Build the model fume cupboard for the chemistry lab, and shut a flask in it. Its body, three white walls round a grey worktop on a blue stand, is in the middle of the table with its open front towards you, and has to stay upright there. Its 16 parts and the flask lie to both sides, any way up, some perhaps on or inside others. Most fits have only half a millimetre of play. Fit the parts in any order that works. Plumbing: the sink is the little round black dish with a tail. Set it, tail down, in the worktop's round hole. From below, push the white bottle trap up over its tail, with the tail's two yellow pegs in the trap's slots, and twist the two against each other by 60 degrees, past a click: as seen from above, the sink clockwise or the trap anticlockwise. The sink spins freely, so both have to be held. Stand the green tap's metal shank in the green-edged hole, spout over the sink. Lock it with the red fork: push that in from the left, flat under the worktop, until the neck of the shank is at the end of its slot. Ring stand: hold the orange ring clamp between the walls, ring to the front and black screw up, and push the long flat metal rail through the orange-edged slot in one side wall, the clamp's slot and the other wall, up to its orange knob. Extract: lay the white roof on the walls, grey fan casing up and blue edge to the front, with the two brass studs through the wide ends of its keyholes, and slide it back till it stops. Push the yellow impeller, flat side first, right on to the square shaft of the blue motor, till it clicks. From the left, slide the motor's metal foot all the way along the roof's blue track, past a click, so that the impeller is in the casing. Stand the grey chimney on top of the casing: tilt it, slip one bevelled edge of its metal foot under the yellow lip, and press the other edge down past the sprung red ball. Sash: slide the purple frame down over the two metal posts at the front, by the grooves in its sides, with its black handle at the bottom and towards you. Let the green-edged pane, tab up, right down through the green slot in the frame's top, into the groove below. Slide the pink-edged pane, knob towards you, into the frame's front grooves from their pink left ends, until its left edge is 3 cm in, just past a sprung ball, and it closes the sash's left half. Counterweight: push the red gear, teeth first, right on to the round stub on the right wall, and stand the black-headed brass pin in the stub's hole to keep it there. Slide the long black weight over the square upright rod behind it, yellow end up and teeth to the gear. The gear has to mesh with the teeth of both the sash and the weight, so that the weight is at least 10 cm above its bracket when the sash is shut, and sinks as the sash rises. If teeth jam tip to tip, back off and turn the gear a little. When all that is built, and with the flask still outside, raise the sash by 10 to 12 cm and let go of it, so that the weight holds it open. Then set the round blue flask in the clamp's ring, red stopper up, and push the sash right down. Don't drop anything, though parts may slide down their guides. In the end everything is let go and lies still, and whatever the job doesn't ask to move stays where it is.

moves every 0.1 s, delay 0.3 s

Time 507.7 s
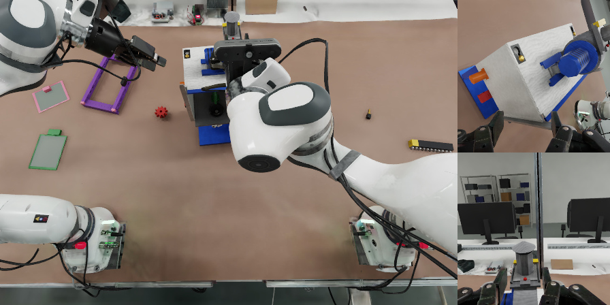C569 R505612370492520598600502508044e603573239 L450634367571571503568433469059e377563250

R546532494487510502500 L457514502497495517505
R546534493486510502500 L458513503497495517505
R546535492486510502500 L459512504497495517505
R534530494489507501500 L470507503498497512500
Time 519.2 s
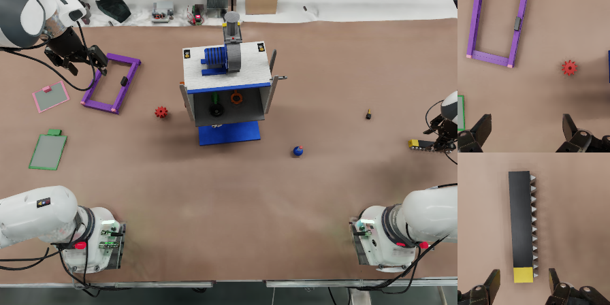C569 R697721343499600501487501401060e649565287 L393652374500600500600500500084e386563255

R504517504
R504516505
R504517505
R504518504
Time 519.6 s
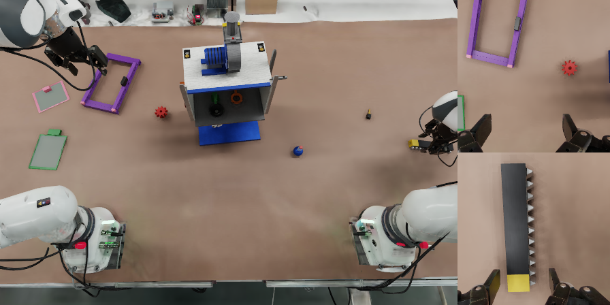C569 R697726343500600500487500401060e650567293 L393652375500600500600500500084e386563255

R504518504
R504516504
R504513504
R503511504
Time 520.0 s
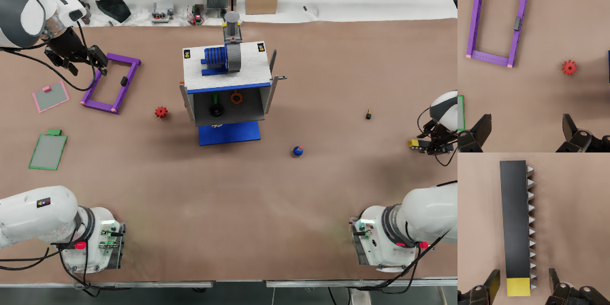C569 R697728343500600501487501401060e650568295 L393653375500600500600500500084e386563255

R503509504
R502509504
R502508504
R503508504
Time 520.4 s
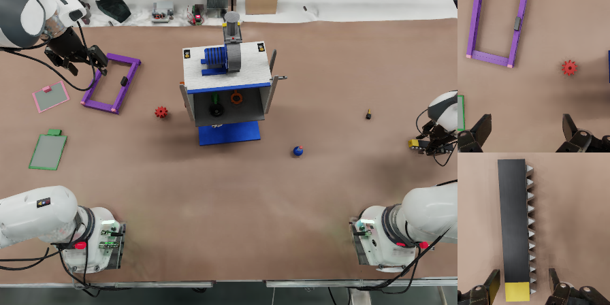C569 R697729343500600500487500401060e651569297 L393653375500600500600500500084e386563255

R503507503
R502505501
R501502500
hold
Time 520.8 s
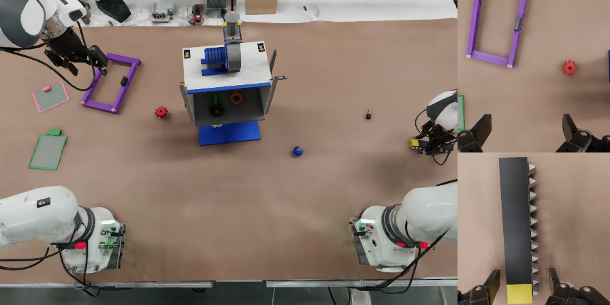C569 R697731344500600499487499401060e651570299 L393653375500600500600500500084e386563255

R499497500
R499496500
R498496500
R498496500
